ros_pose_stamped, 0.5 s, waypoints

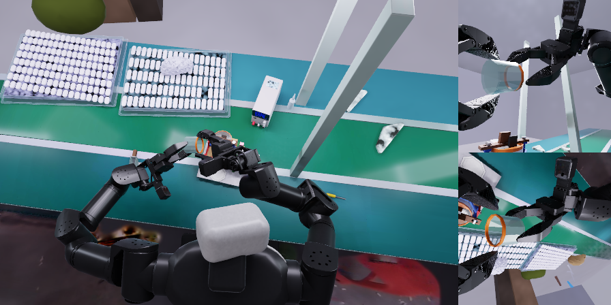R 439 129 354, 40 67 -63, 75 16 65, 76. L 449 167 336, 45 -80 39, 22 -32 -92, 62. Camera 49 -5 1389, 34 2 -94, 5 -100 0
right_pose: {position: {x: 0.4390, y: 0.1293, z: 0.3541}, orientation: {x: -0.484, y: -0.761, z: -0.431, w: 0.011}}
right_gripper: {position: 0.0759}
left_pose: {position: {x: 0.4493, y: 0.1665, z: 0.3361}, orientation: {x: -0.132, y: 0.537, z: -0.802, w: 0.226}}
left_gripper: {position: 0.0624}

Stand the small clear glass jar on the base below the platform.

right_pose: {position: {x: 0.4467, y: 0.1423, z: 0.3422}, orientation: {x: -0.484, y: -0.762, z: -0.431, w: 0.011}}
right_gripper: {position: 0.0762}
left_pose: {position: {x: 0.4493, y: 0.1665, z: 0.3360}, orientation: {x: -0.132, y: 0.538, z: -0.801, w: 0.226}}
left_gripper: {position: 0.0215}
